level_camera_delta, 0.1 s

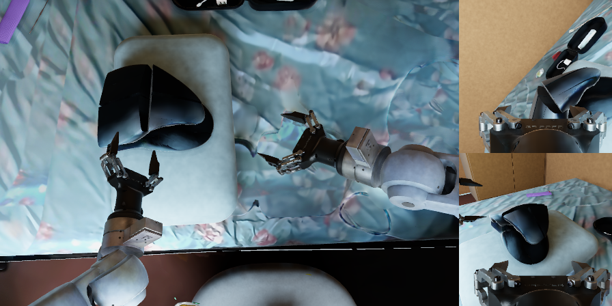R 85 762 254, -72 55 43, 51 0 86, 99. L -200 774 239, -4 32 95, 66 72 -21, 94. Camera 1092, 0 96 27, 100 0 0

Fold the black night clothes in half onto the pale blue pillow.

R500500500500500500501 L496493500501501499501
